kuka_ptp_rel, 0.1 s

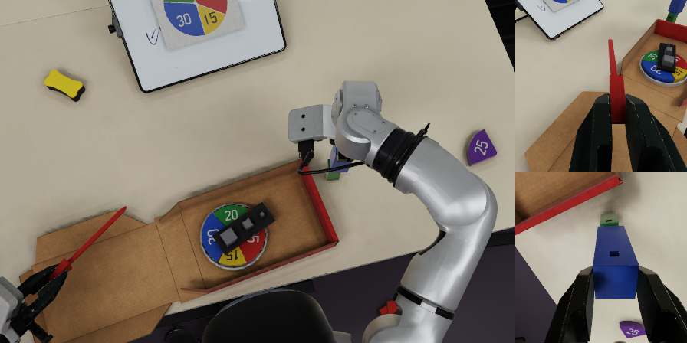R joints -109 -64 101 8 31 53 74, 309 -202 134, -1 -1 -100, 95 -30 0, 30. L joints 14 65 32 -1 -49 14 -73, 231 255 166, 56 -76 -34, -80 -60 1, 10. Camera 63 10 929, 29 -8 -95, -27 -96 0

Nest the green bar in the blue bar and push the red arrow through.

R: PTP_REL {A1 -0.04, A2 0.07, A3 0.09, A4 0.14, A5 0.09, A6 -0.08, A7 -0.04}
R: GRIP(18.5)
L: GRIP(0.0)
